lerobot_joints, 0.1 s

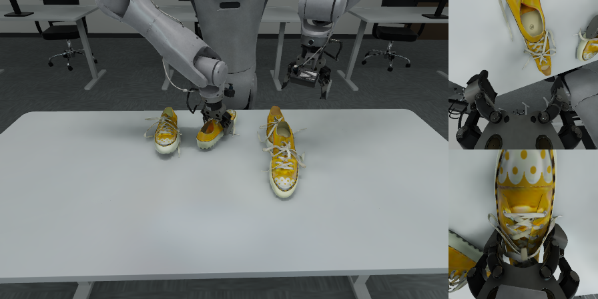R joints 9 -75 -41 -95 -63 -47 11, 280 -37 19, -22 11 -97, 47 88 0, 88. L joints -32 -40 35 -110 -19 21 -66, 369 224 201, -1 0 -100, -50 -86 0, 116. Camera 1121 -27 559, -80 1 -60, 1 100 1
{"right_j1.pos": 8.9, "right_j2.pos": -75.2, "right_j3.pos": -40.7, "right_j4.pos": -94.7, "right_j5.pos": -63.1, "right_j6.pos": -47.2, "right_j7.pos": 10.9, "right_grip.pos": 73, "left_j1.pos": -32.1, "left_j2.pos": -40.2, "left_j3.pos": 34.9, "left_j4.pos": -109.8, "left_j5.pos": -18.9, "left_j6.pos": 20.7, "left_j7.pos": -66.3, "left_grip.pos": 96}

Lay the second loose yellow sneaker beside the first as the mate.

{"right_j1.pos": 8.9, "right_j2.pos": -75.3, "right_j3.pos": -40.7, "right_j4.pos": -94.7, "right_j5.pos": -63.0, "right_j6.pos": -47.3, "right_j7.pos": 11.0, "right_grip.pos": 38, "left_j1.pos": -32.1, "left_j2.pos": -40.2, "left_j3.pos": 34.9, "left_j4.pos": -109.8, "left_j5.pos": -18.9, "left_j6.pos": 20.7, "left_j7.pos": -66.3, "left_grip.pos": 97}
